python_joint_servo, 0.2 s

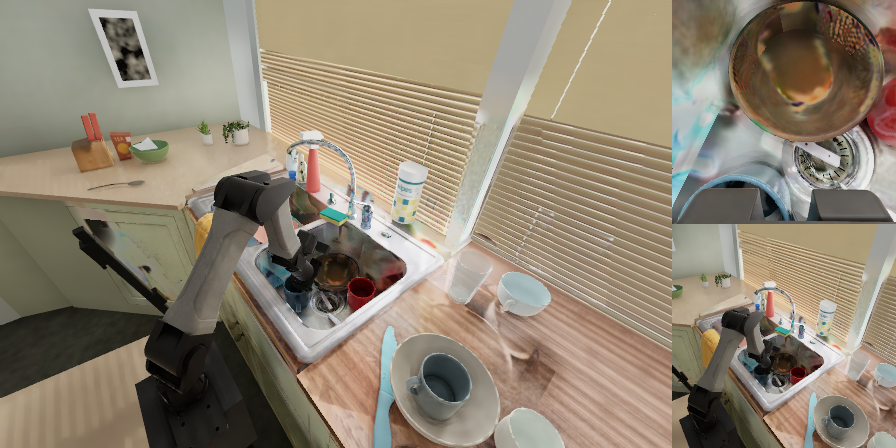R joints 26 141 62 20 1 4, 378 183 -108, 48 21 -85, 38 -93 -1, 7. Camera 47 -316 611, 53 60 -59, 77 -64 5
arm.servo_j([0.455, 2.459, 1.083, 0.353, 0.025, 0.064])
arm.gripper.move(0.007)

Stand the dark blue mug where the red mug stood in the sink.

arm.servo_j([0.454, 2.462, 1.090, 0.329, 0.025, 0.064])
arm.gripper.move(0.028)
